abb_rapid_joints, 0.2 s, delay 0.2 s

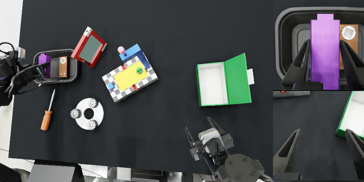R joints 16 46 -22 -13 5 -11, 260 -255 177, 73 36 -58, 43 -90 -2, 63. L joints 6 98 -71 -3 -5 0, 489 365 89, 63 2 -78, 4 -100 1, 40. Camera 299 -196 730, 11 22 -97, 2 -97 -22
T_ROB_R: MoveAbsJ [16.0,45.7,-21.5,-13.1,4.8,-11.4], vmax, fine, tool0;
T_ROB_R: g_MoveTo 63.3;
T_ROB_L: MoveAbsJ [5.8,98.3,-71.2,-2.6,-5.5,-0.2], vmax, fine, tool0;
T_ROB_L: g_MoveTo 40.1;

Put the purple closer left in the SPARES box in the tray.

T_ROB_R: MoveAbsJ [15.5,45.7,-21.6,-12.7,4.9,-11.6], vmax, fine, tool0;
T_ROB_R: g_MoveTo 64.2;
T_ROB_L: MoveAbsJ [6.9,100.9,-71.3,-4.9,-5.8,0.2], vmax, fine, tool0;
T_ROB_L: g_MoveTo 0.0;
